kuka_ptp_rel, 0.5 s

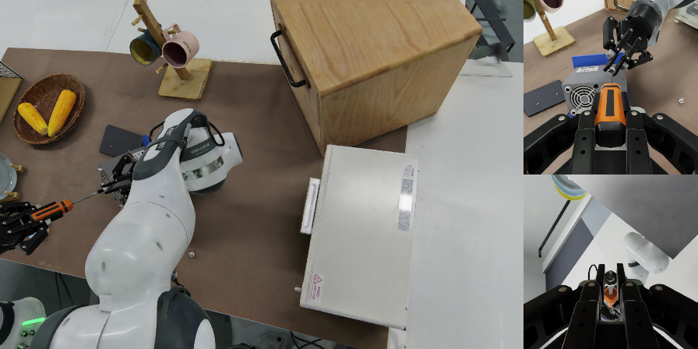R joints 12 15 0 -122 80 84 6, 412 -6 205, -42 91 -5, -72 -36 -59, 14. L joints -17 -41 -18 -145 140 199 -145, 323 59 273, 70 -48 -53, -60 -80 -8, 25. Camera 254 -572 924, 31 24 -92, 20 -96 -18

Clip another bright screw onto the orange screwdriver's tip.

R: PTP_REL {A1 0.01, A2 -0.28, A3 0.24, A4 -0.23, A5 0.15, A6 0.19, A7 0.07}
R: GRIP(0.0)
L: PTP_REL {A1 -3.74, A2 0.97, A3 0.16, A4 1.24, A5 9.83, A6 -1.31, A7 10.18}
L: GRIP(0.0)
